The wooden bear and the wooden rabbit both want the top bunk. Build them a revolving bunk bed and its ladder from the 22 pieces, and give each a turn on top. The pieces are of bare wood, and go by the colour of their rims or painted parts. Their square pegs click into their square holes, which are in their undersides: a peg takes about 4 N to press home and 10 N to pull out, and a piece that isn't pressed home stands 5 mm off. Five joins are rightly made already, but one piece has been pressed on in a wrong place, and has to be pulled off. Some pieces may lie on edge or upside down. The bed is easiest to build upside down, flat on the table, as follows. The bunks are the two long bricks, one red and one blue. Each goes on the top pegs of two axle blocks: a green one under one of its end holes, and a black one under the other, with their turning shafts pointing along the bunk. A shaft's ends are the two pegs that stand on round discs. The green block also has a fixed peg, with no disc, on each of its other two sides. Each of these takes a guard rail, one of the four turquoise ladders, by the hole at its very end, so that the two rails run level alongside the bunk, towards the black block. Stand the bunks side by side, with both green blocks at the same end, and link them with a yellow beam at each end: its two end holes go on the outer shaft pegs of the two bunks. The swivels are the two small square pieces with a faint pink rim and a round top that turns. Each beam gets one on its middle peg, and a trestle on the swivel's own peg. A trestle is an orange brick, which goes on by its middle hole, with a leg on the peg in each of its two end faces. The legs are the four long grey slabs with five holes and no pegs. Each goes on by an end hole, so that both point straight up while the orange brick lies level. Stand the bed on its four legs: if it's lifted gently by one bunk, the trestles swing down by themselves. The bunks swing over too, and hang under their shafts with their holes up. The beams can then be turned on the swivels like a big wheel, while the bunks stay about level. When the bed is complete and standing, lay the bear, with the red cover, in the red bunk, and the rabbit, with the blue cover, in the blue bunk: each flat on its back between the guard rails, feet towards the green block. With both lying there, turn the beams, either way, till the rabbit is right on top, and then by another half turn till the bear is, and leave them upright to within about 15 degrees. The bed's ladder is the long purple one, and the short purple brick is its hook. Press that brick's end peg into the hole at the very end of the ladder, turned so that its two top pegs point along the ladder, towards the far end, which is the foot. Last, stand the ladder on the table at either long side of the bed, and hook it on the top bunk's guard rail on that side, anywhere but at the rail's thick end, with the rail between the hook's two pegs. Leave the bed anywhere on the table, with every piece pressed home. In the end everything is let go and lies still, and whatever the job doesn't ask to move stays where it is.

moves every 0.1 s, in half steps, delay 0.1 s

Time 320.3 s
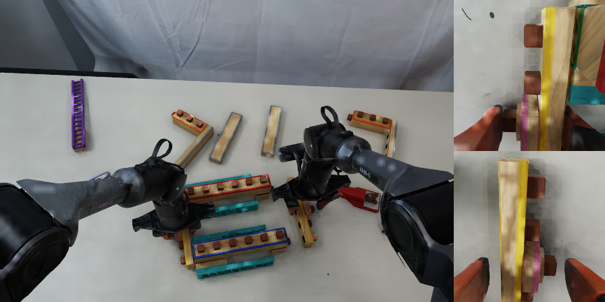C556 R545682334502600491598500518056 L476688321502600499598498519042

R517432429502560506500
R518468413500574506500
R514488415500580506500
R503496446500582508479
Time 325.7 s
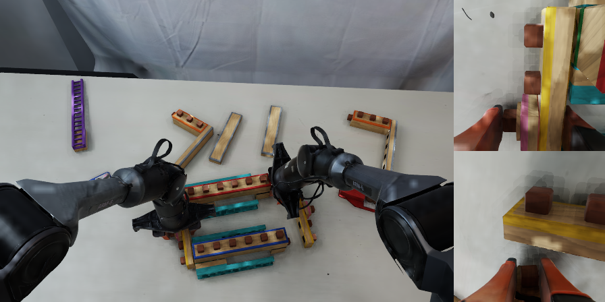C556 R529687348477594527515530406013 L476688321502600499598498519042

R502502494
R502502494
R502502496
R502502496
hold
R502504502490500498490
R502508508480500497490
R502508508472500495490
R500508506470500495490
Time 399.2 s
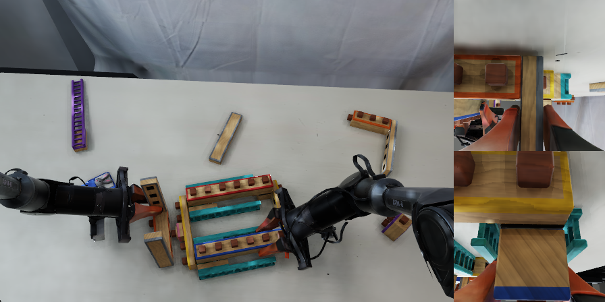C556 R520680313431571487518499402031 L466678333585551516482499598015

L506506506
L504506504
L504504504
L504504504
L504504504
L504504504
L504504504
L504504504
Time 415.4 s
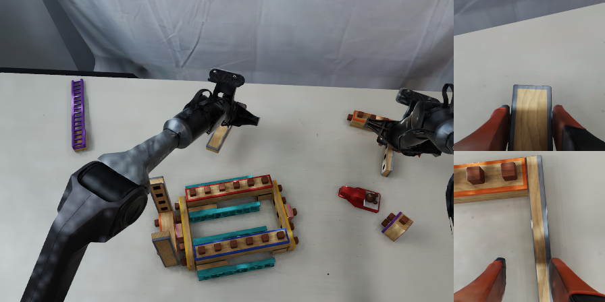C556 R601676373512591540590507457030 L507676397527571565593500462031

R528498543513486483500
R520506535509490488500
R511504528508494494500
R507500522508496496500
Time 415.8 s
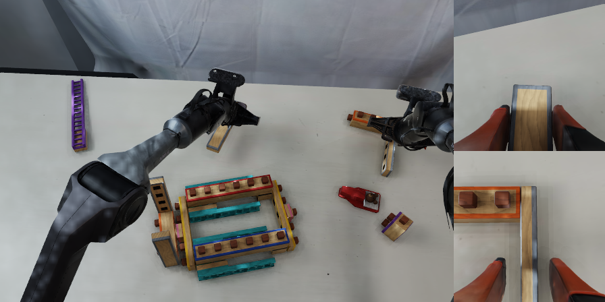C556 R605677377517588544593501463030 L507676397527571565593500462031

R505496518508496496500
R505494518508496496500
R505494516506496498500
R503494516506498498500
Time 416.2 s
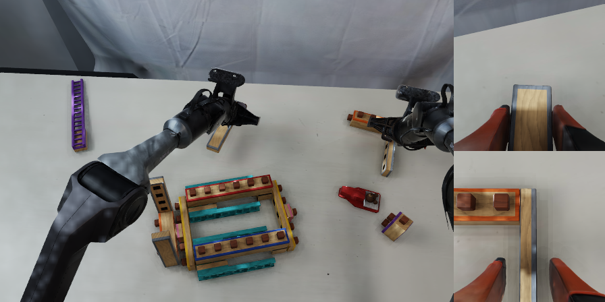C556 R605677378517588545593500464030 L507676397527571565593500462031

R503496514506498498500
R500498510
R500498504
hold
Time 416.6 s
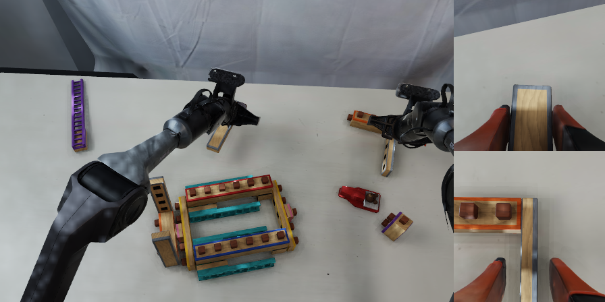C556 R606676380517586547594500465030 L507676397527571565593500462031

hold
hold
R502514508
R505526514
R507532518
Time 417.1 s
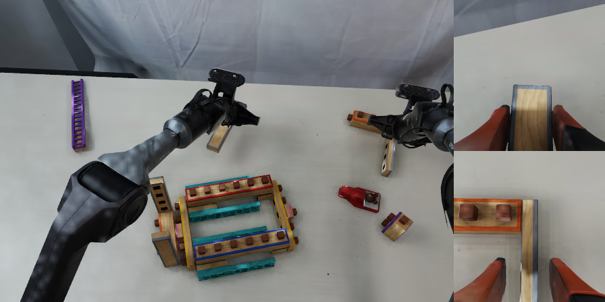C556 R606678381517586547594500465030 L507676398527571565593500462031

R507522512
R506516510
R506514510
R507514512
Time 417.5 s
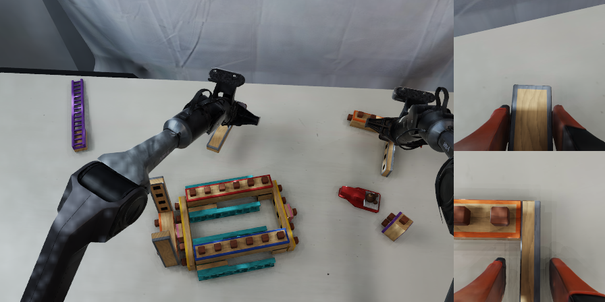C556 R607682382517587547594500465030 L507676398527571565593500462031

R504516510
R504514508
R504512508
R504510508
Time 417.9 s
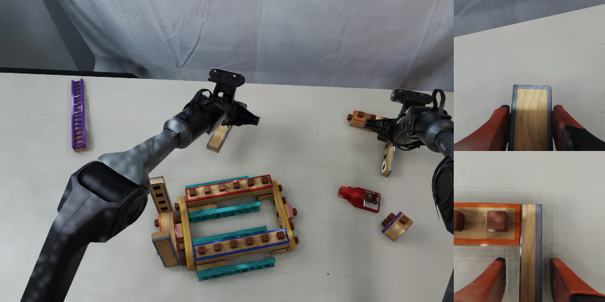C556 R607685384517587547594500465030 L507676398527571565593500462031

R504504506
R504500504
R502498502
R502498500
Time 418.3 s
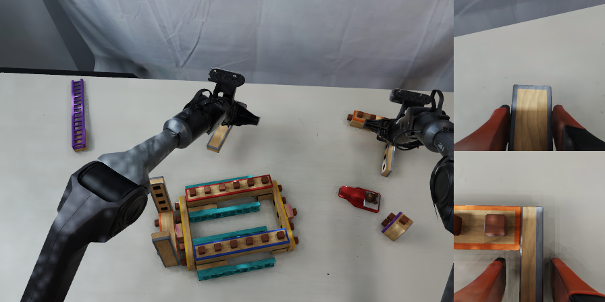C556 R607686384517586547594500465030 L507676398527571565593500462031

R502498498500500500470
R502498498500500500469
R502498498500500500484
R502498500500500500485
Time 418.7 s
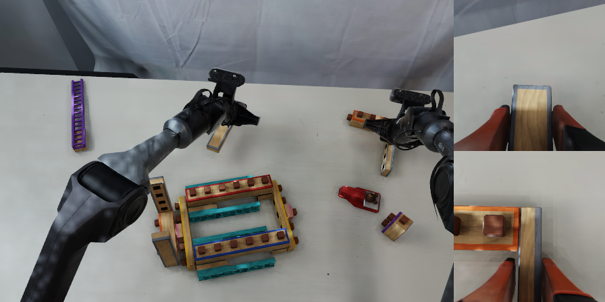C556 R607686384517586547594500465015 L507676398527571565593500462031

R502498500500500500485
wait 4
R500482500 L512492491496496490490
R500464500 L525484483493492478490
R477450481494500510490 L543472470484486465490
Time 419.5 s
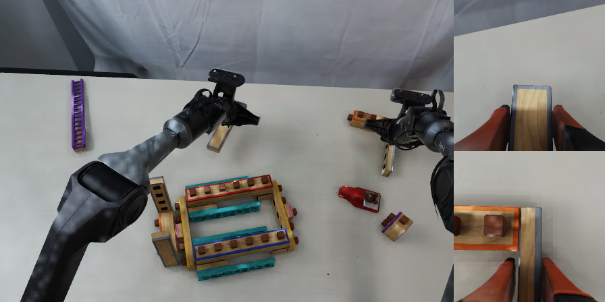C556 R608685384517587547594500465015 L507676397528571565593498463031

R452438464493500522490 L560460459480484455490
R415444442488496539490 L570454451476482449490
R386462421484494551490 L572454447471480445490
R368472414485490557490 L570452445469480445490
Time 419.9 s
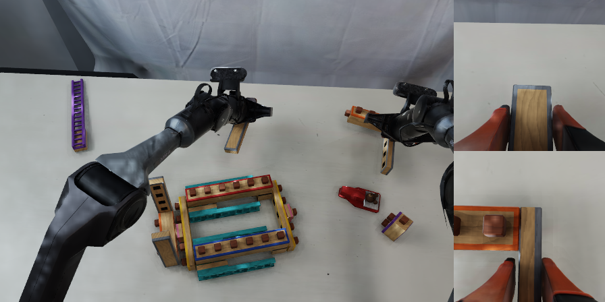C556 R598676377503591542593513466015 L518668391540568561591468475031

R360472416487490561490 L567452443467480445490
R369462430493490556490 L565448443468482447490
R375456442496490552490 L564446445468484447490
R396458457498490542490 L558448449470486451490
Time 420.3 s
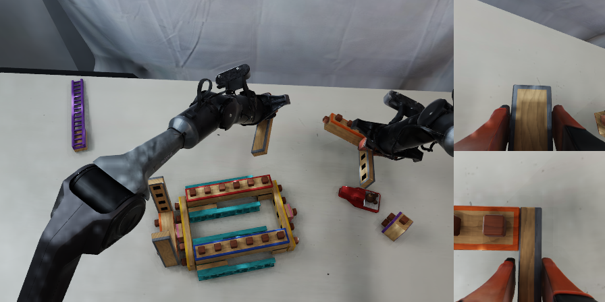C556 R579671365473589537587539469015 L529659383554564555579440493031

R412460466500492534490 L550452454472486457490
R429466477499494524490 L540460460474488465490
R441470487499496516490 L534466466477490471490
R452476492498496510490 L527474471481492477490
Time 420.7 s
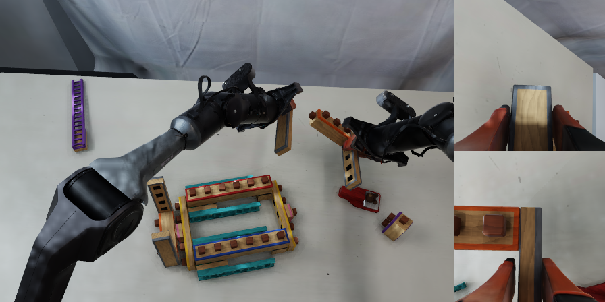C556 R570666363461584538582550472016 L536651378563558551565424507031

R458480496498498508490 L523478475485494481490
R468484495498500506490 L515486479489498486490
R478486497498500506490 L509494486494500492490
R484488497 L504500492
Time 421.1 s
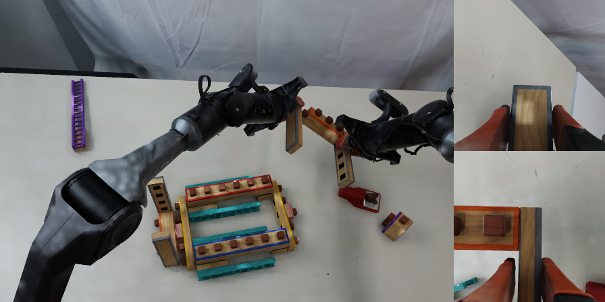C556 R566665362460584537581551472016 L539648375566556550558420513031

R484490497 L502502494
R486490497 L502502494
R486490497 L500502494
R488490497 L500500496
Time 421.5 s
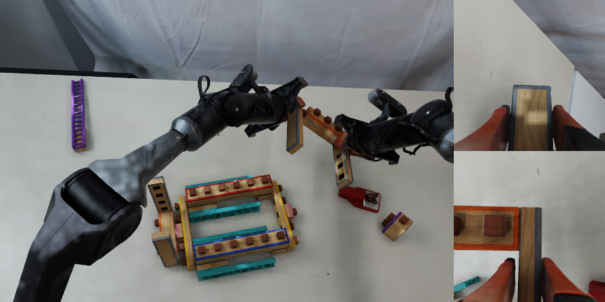C556 R565664362459583537581552472016 L539648375567556549557419514031

R492492498
R496496500
hold
hold
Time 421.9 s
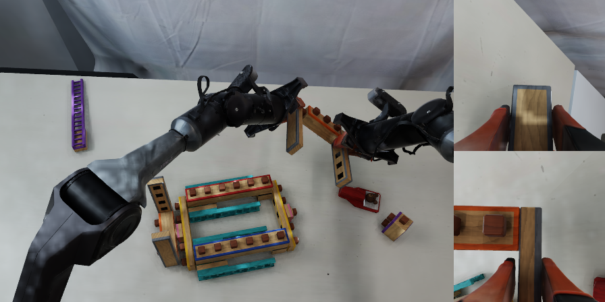C556 R564663362458583537580553472016 L539648375567556549557419514031

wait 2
R498498500
R494496502
R494496502
R494494502
R496496500
R496496500
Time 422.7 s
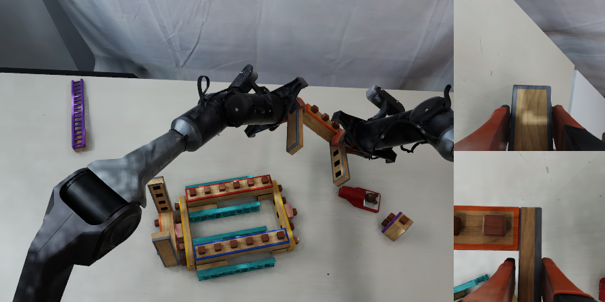C556 R563662363458583537579554471016 L539648375567556549557419514031

hold
hold
hold
R498498500
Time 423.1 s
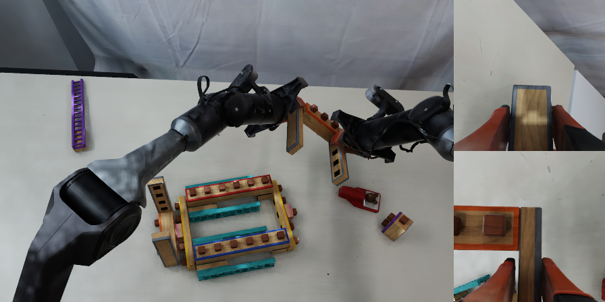C556 R563662363458583537579554471016 L539648375567556549557419514031

R496496500
R494496502
R496498502
R496498500
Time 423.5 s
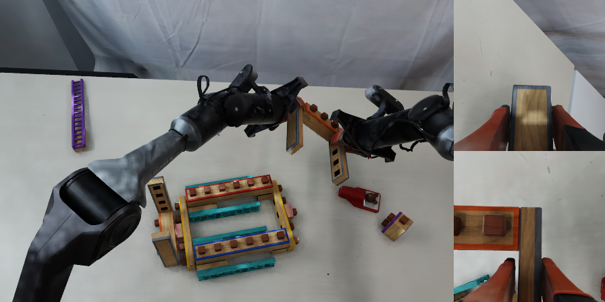C556 R563662363459583537580553471016 L539648375567556549557419514031

R496498500 L502502498
R496498500
R496498500
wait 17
R500502498
R502502498
R502504498
R500504498
R500502496
R502502494
R500502494
R500504492
R500502494
R504506496
R504506498
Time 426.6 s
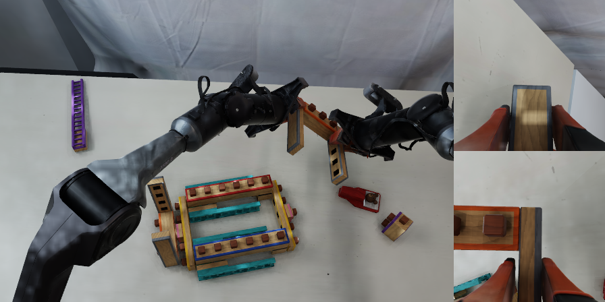C556 R562661363458583537580553472016 L539648374567556549557419514031

R504506498
R504506498
R504506498
R504506498
R504506498
R504506500
R504504500
R504504500
R504504500
R504504500
R504502500
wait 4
R498500502 L500502500
R494496502 L500502498
R490492504500498500490 L506508492498502502490
R486488505 L511514483496504502490
R478482511504496502490 L521520471492506504490
R471476515506494504490 L530528459490510506490
R467472516506496504490 L534532450490512506490
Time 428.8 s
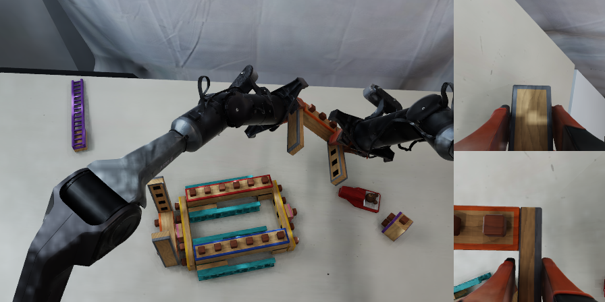C556 R562661362458583537580553472016 L539648374567556549557419515031

R463470514504498504490 L537538442488516509490
R465472514506496504490 L537536444490516508490
R467474516508494504490 L537534444490516506490
R467472518510492506490 L539536442490516506490
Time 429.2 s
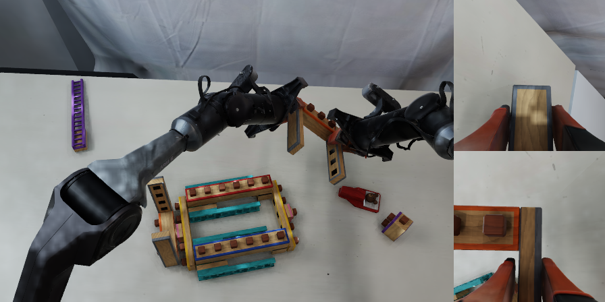C556 R561661363458583536580553471016 L539648374566557549557419515031

R467472520510492506490 L541538440488516509490
R469472517510494506490 L539536442488514507490
R469470515508494504490 L539536442488514507490
R476478511506496502490 L530526457492510504490
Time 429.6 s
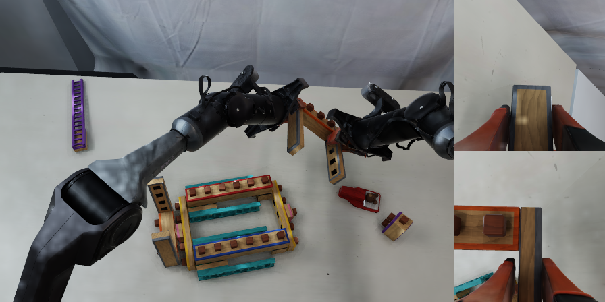C556 R561661363458583536580553472016 L539648374566557549558420514031

R482482509506496502490 L522518467494508502490
R488486509504498502490 L517514475496506502490
R490488506 L511510481496504502490
R494490504502498500490 L509506486498502500490
R496492504 L506504490
R498494504 L504502494500500500490
R500496502502500498490 L500498498
R500496502 L500498500
R504500502 L498494502502498498490
R506502498 L496490506
R506502498 L496490506
L496490506
L496488508
L496488508
L496488506
L496488508
L496490508
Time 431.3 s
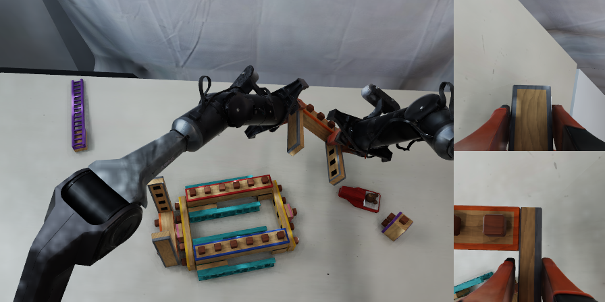C556 R561662362457583536580553472016 L539649374566557548558420515031

L496490506
L498490504
L500490504
L500490504
L498490504
L498492504
L498494504
L498494504
L498494502
L498494502
L498496502
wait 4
